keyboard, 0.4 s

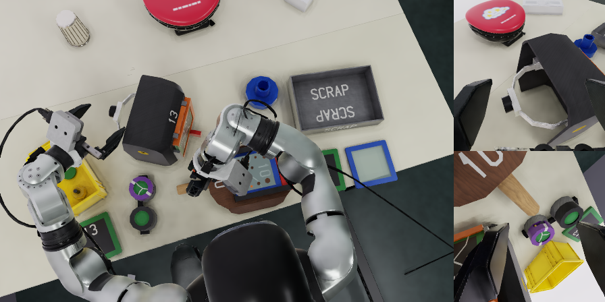R -62 823 134, -30 92 -25, -35 -35 -87, 56. L -239 732 240, 52 37 77, 83 -1 -56, 82. Camera 955, 0 97 24, 100 0 0

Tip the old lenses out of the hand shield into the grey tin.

R> a2 f17 s2 i8 q13 l4 x1
